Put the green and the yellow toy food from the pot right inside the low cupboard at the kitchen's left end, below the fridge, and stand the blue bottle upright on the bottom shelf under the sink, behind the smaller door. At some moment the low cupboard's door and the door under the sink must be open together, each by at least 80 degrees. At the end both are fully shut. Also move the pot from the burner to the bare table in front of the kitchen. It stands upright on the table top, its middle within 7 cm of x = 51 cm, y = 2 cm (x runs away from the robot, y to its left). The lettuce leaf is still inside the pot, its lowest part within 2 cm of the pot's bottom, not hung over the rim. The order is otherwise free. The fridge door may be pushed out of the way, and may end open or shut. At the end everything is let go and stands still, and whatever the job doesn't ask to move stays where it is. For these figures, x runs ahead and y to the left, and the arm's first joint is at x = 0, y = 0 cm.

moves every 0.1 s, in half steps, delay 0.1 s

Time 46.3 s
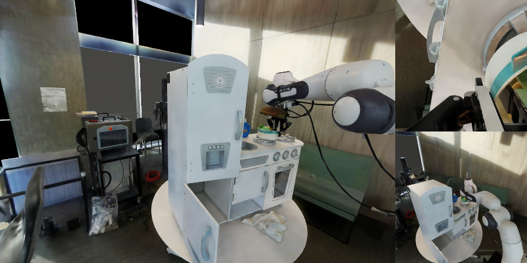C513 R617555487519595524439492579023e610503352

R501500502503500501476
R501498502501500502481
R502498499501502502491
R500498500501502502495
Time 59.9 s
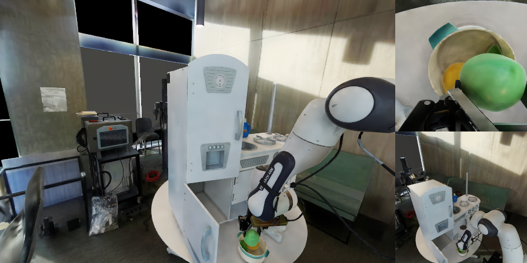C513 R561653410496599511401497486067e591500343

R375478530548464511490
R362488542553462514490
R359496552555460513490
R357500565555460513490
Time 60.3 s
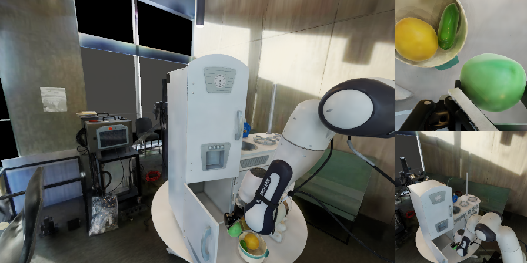C513 R540649416483592535405495468067e581503340

R354502581553460512490
R353502596547462514490
R355500608544462513490
R360498617538462513490
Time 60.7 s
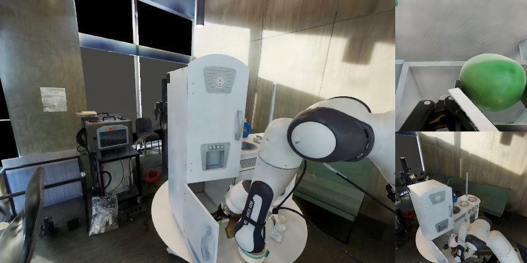C513 R518648426468580551413496451067e567515341

R359496619535460511490
R376504609527466510490
R395512601522472509490
R423518579516480505490
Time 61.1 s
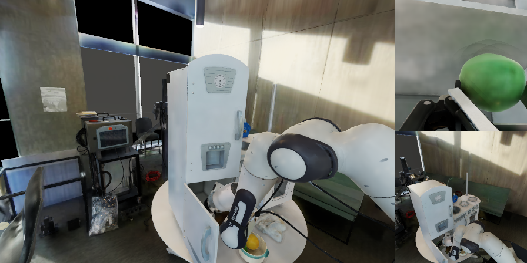C513 R500649440456571555421498439067e563528348

R442522560511484502490
R460516537508488499490
R472506522506490498490
R484500514505492496514
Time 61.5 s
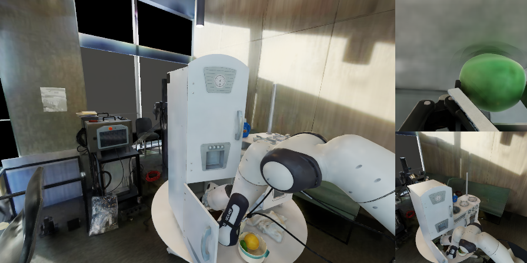C513 R494652447452567556423498437067e563536353

R489500506503492497513
R493500504503492495513
R495498504503492495506
R512488485501494496500
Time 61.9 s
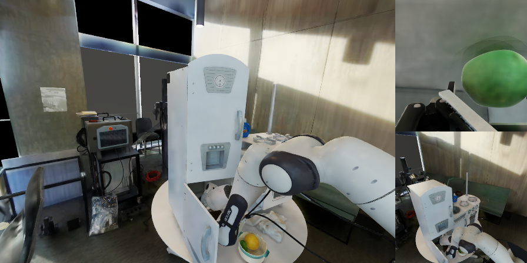C513 R493652447451567556424499435080e563538353

R530482469
R564474434496504495500
R596464404492510494500
R634460383483524487500e517366433
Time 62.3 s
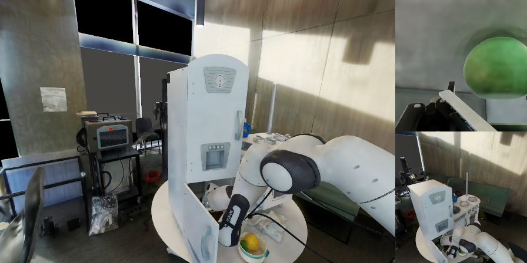C513 R497653444452568555424499435080e564534352

R658456373475536481500
R675460374465542476494
R687468374453544474494
R696476387447544474500
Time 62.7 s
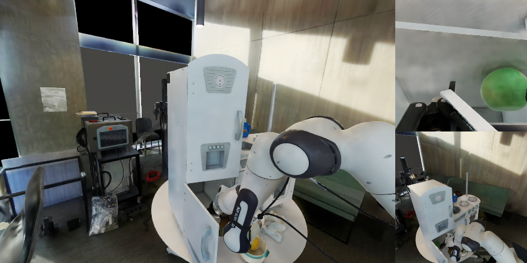C513 R517651431468579552414499449074e568520346

R701482403441546476500
R695488413442546479500
R682490420444544483500
R664494422447542486500
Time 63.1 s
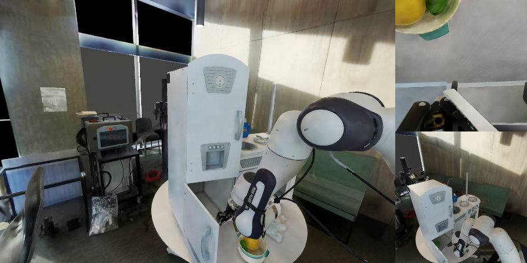C513 R545652422489594533405500468074e580506343

R650498424447540488500
R616496431457532491500
R588496441466526494500
R549492450478516497500
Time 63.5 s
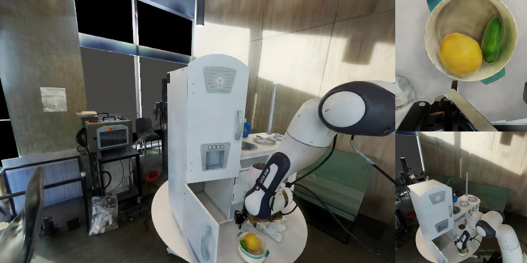C513 R565653417499599512401501484074e590501344

R521492457487510500500
R507492464492506501500
R503490465494506502500
R506490468494506500500
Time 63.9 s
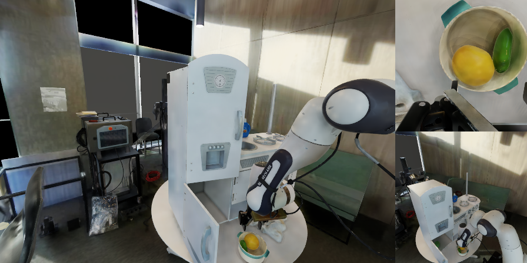C513 R567654416500600509401501486074e593500344

R509490470494506500500
R506490475
R504490480
R502492487
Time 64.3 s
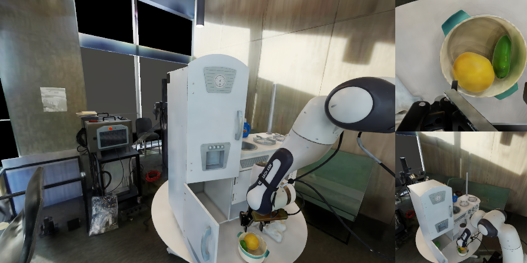C513 R568653413500600507401500489074e593499343

R500496494
hold
hold
R501504504
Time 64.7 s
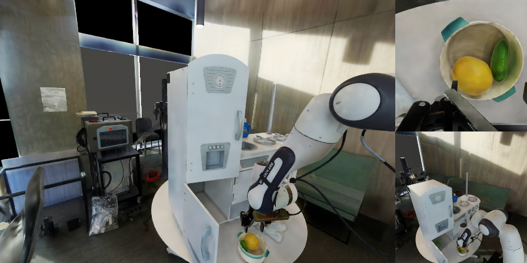C513 R567652411499600506401500489074e593498341

R502504506
R502504506
R502504506
R501504504
R499504504
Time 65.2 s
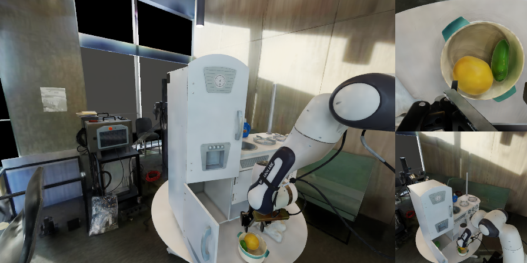C513 R568652411500600506401500488074e593498341

R499504503
R499504503
R499504503
R499504504
R499504504
R497502505
R497502505
R497500505
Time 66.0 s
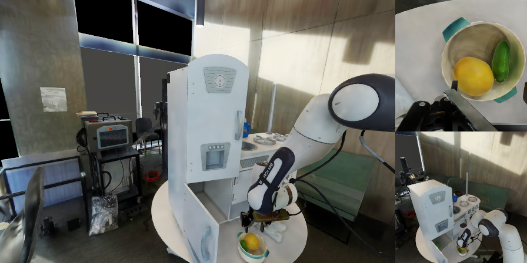C513 R568652411500600506401501488074e593498341

hold
hold
hold
hold
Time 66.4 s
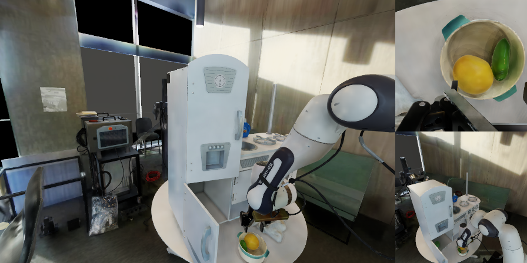C513 R567652412500600506401501488074e593499342

hold
R503510503500512500500
R504520507500526500500
R506536513500544500500
R506548517502558499500
R504552518502554499500
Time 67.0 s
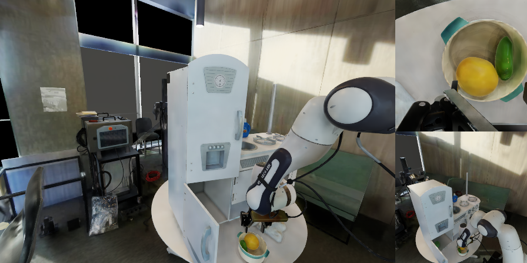C513 R569655412501600505400501505074e591501344

R500554519504546501500
R500554519504530501500
R499554517504518501500
R501560515504510501500
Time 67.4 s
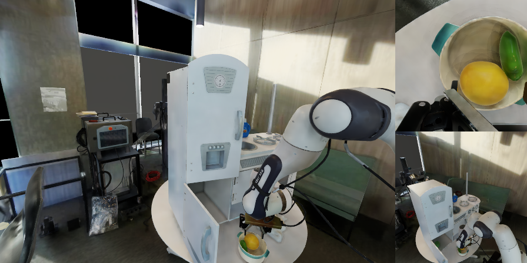C513 R569663414502600505402501522074e587506348

R499564515504508501500
R498564513505506503500
R496560512503506503500
R493542511503504503500
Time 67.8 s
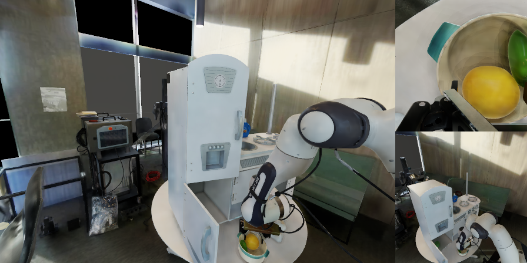C513 R570671414504600505403503523074e584512352

R493526511504504505500
R492512509504506505500
R494504506504506505500
R494500506504506505460
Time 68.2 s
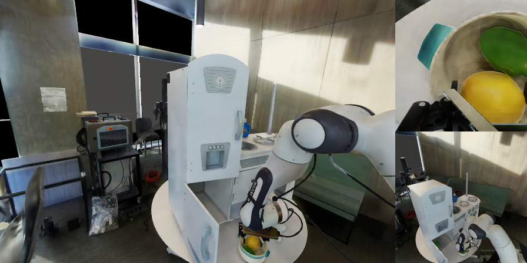C513 R570675415504600505403503523074e583515354

R493500504502504506460
R495500504501504504460
R498500501501502502460
R499500498501502502460
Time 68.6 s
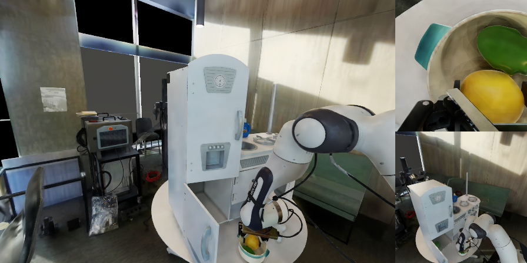C513 R569675416502600506403501525069e584515354

R499500498500500500460
hold
hold
hold
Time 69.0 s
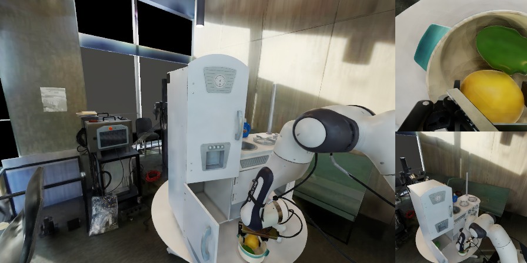C513 R569675416502600506403500525069e585514354

R502476493
R504450488
R506406485
R506364481
R494354481504492499490
R480360479506486500490
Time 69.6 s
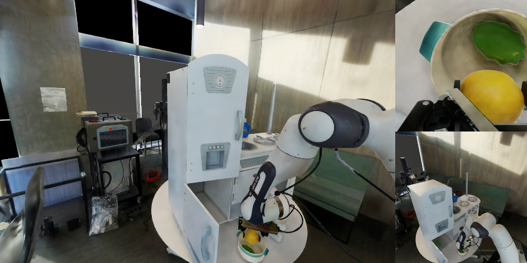C513 R568663418501600509403499524069e586508349

R444400483519472500490
R418438490527458499490
R387468502538446500490
R369486512547438501490
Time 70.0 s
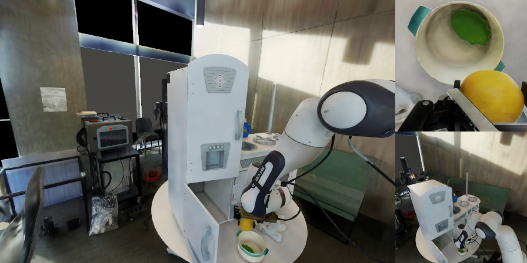C513 R556650419496597522400494506069e584502341

R362494521551434502490
R360500530553432501490
R366504547552438499490
R369504569552444499490
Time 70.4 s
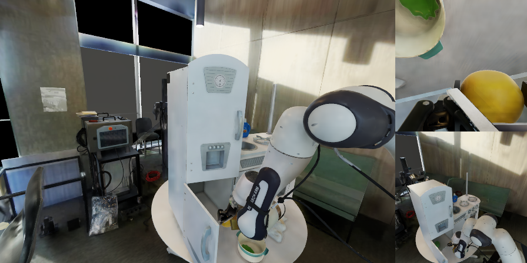C513 R533649421481588543404492474069e573508339

R386510612548468499490
R402514647544488498490
R425524658535504499490
R435528653529508499490
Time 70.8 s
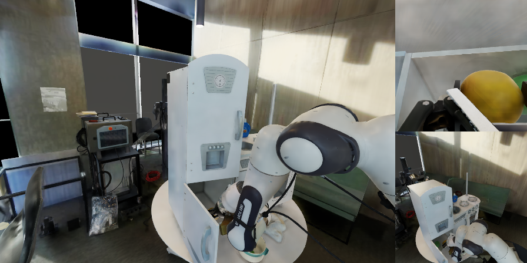C513 R520650436476578557407497464069e561520340

R449532618521506499490
R461532591512504498490
R474522560508502497490
R482508540
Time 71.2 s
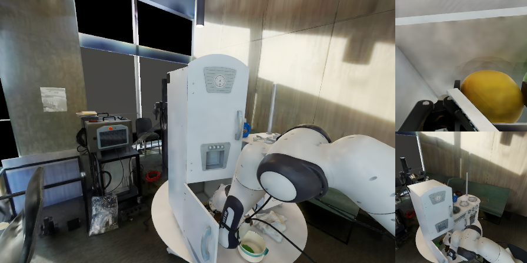C513 R514656448476574563406499466069e555533342

R489498529503502497514
R495494523501502497512
R498494518501502496512
R498494513
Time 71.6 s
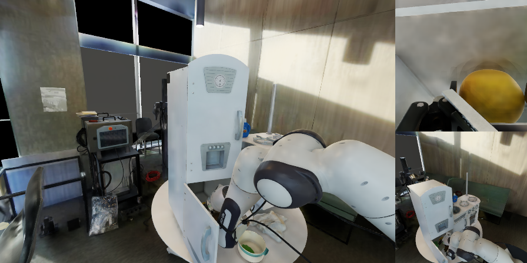C513 R513656451477573564406499467081e554536343

R498498507
hold
hold
R499502496
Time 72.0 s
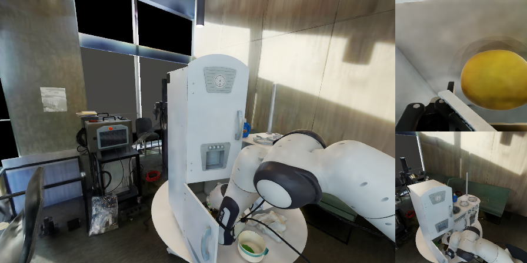C513 R513655452478573564405500468081e554536343

hold
hold
hold
hold
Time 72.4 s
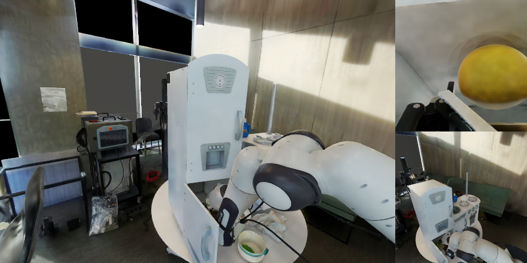C513 R513656452478573565406501467081e553536342

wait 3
R509492476
R518486454
R541470414498500501500
R562450382496500499500
R593428363489502499500
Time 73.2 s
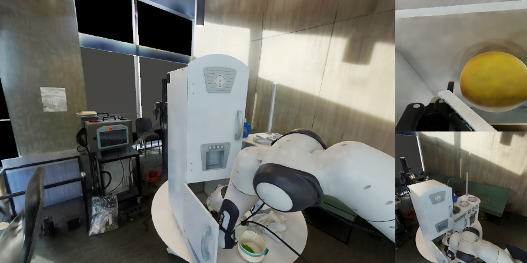C513 R515655446479573565405502467081e554532339

R616412355482504498500
R639398367478504497467
R650390376474504498467
R658390405472502499471
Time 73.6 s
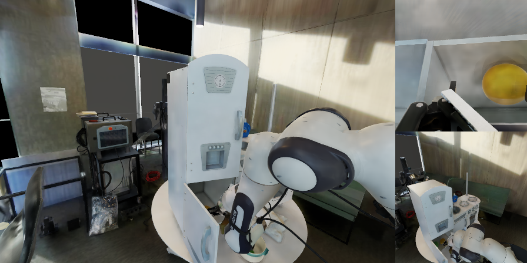C513 R532645433484578561404503471067e561515334

R660394429470502498482
R648402463472500499492
R632408485475500500500
R608420495480498503500
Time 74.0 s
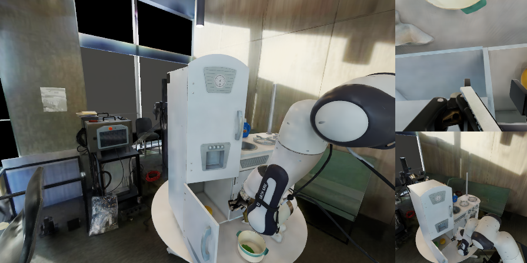C513 R556632430489585551403503474048e581498332

R585432497484498501500
R569442498488498502500
R558450497490496501500
R559452501489496499500
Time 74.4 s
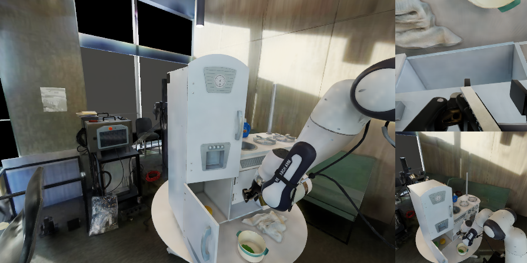C513 R569624433490589544403500476048e598490331

R566450509489498499500
R586438524489500498500
R600428534486500496500
R608422539486500496500
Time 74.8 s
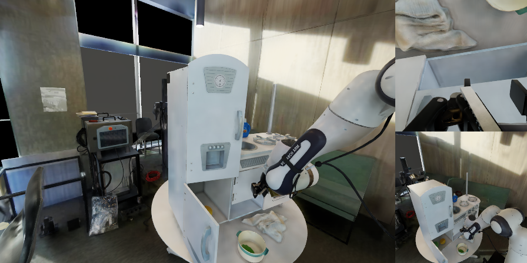C513 R582619436491592537403500477048e607488328

R611422541486502496500
R587436534489500498500
R566450526491500499500
R534470514
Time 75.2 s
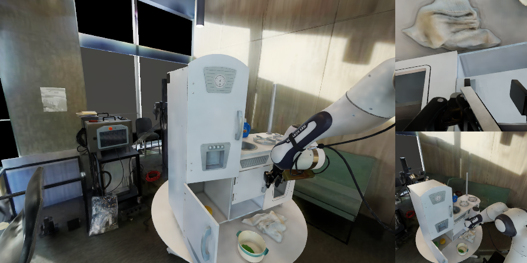C513 R598609442493595531402500478048e612486325

R515484506
R504492501
R504494499
R504494501
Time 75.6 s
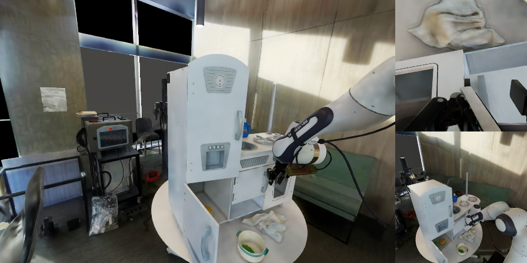C513 R599608442493595530403500478048e612486325

R504494501
R503494501
R502494499
R499494498
R499496498
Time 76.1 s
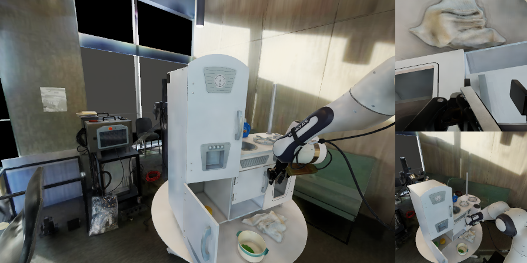C513 R600607443493595530403500478048e613486325

hold
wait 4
R495508516
R491512535
R483518556
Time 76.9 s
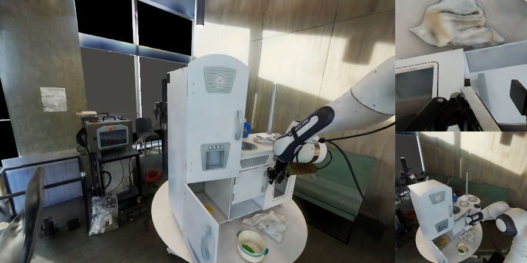C513 R599606443493595530403500477048e612486326

R477526575
R476530578
R477532575
R483528556
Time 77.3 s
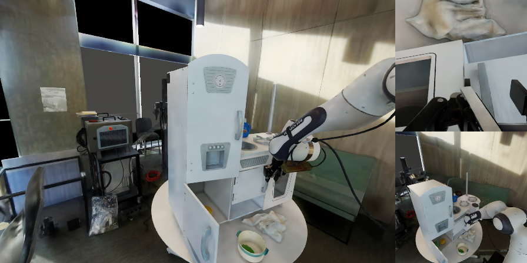C513 R597608451492595530403500476048e612488331

R486520539
R489514525
R491510516
R492508513499504498460
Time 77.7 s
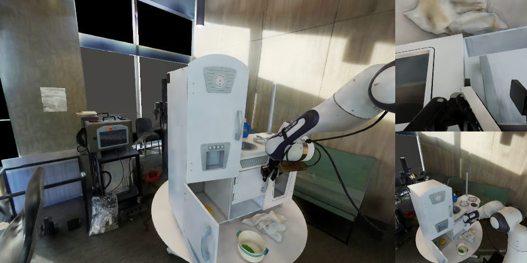C513 R596610454492595530403500476048e611491335

R491508511499504498460
R493508511499504498460
R499508509499502498466
R504506507499502498476
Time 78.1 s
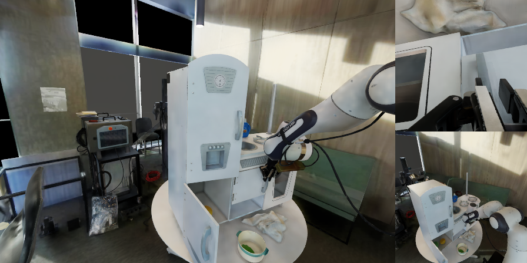C513 R596610455493595530402500478015e611491335

R494504502499500498485
R495502474499510498485
R502502449499518498485
R507502401500534500490
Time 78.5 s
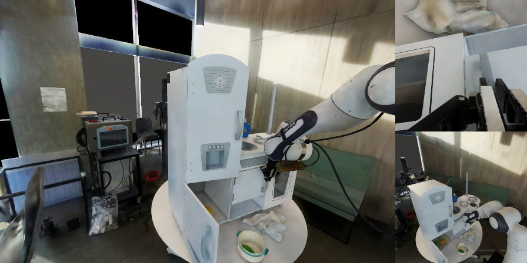C513 R596610455495595530402501480015e611490334

R509502358501546502490
R499502329503552501490
R486502315503552503490
R465502309504550505490
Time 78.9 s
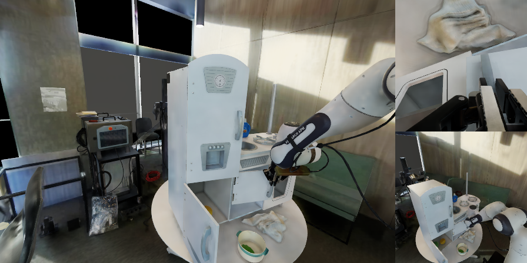C513 R599610439505595529400503506015e611486324

R447502311504548507490
R420502314503548508490
R400502316502548506490
R375502325502550506490
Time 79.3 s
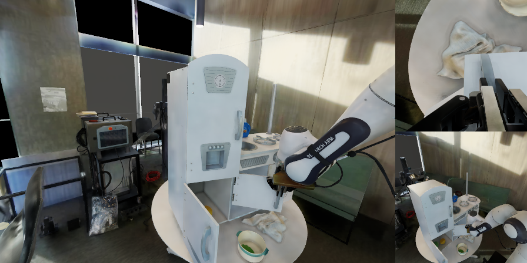C513 R594610417513595527406503535013e614482309

R357502337504550505490
R344500363504546505490
R337500386503542503490
R361500418503532503490
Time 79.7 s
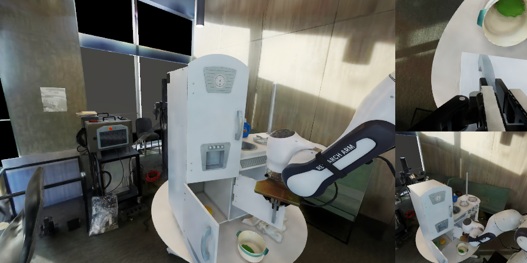C513 R577610396521595523421502562015e613480299

R384500444502524506490
R427500470499512504490
R457500485
R472502491495496504521
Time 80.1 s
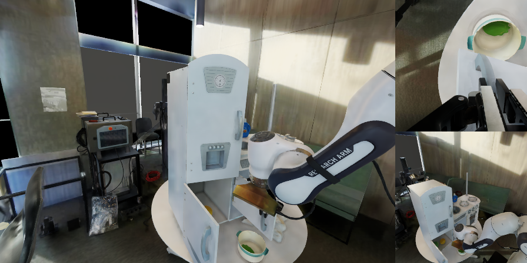C513 R565610390524594523430500571016e610480298

R477502493497494503521
R477502493497494503521
R487504492497496503512
R499506492
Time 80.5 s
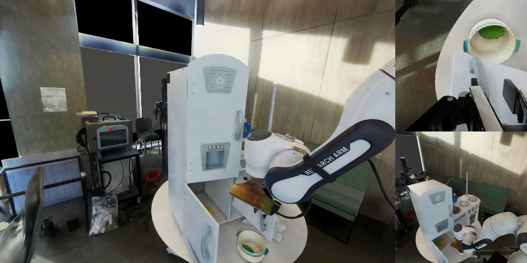C513 R562609390522595523428500570037e610480299

R507506496
R508504497
R508504497
R508502499
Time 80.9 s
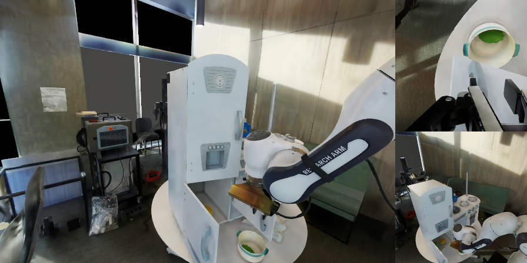C513 R562610389522595522428501569036e609480299

R508502499
R508502499
R506500500
hold
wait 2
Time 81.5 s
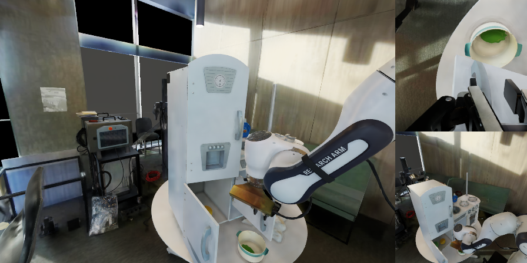C513 R562610389522595521428501570036e609480299

hold
hold
R496474493
R492450488
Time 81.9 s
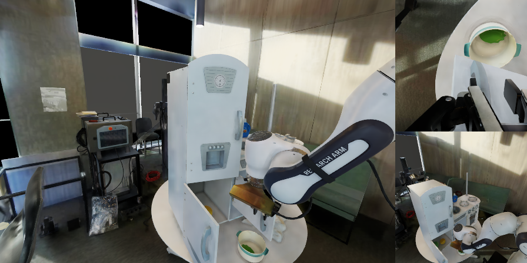C513 R562610389521595522428500570036e610480298

R489404493504494499500
R492366494506490494500
R502342525512482492522
R513332551516474490522
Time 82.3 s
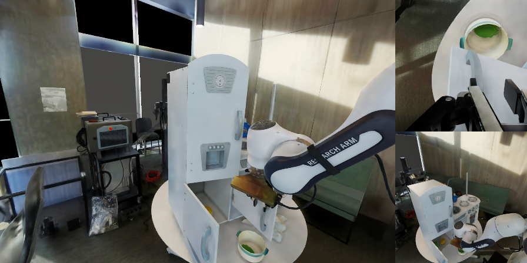C513 R561596391520594527425497566039e614480290

R529348585518470490519
R539368609518468490509
R546384630519468487500
R546392643520468485500
